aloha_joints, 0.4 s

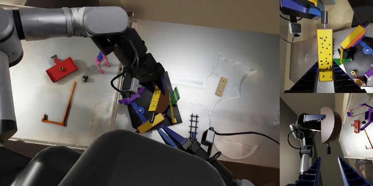R joints 18 -63 31 -127 14 -31 53, 211 -48 323, 46 89 -2, -22 9 -97, 43. L joints -84 57 -84 -89 -36 -57 59, 321 -3 301, -37 -67 -65, -20 74 -65, 30. Camera 140 -1 973, 23 9 -97, 35 -94 0
[-1.473, 1.002, -1.473, -1.547, -0.637, -1.002, 1.023, 0.29, 0.309, -1.091, 0.548, -2.222, 0.238, -0.548, 0.925, 0.42]

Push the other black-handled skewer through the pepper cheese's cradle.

[-1.504, 0.987, -1.484, -1.528, -0.648, -1.026, 1.008, 0.00, 0.313, -1.099, 0.544, -2.232, 0.245, -0.548, 0.915, 0.42]
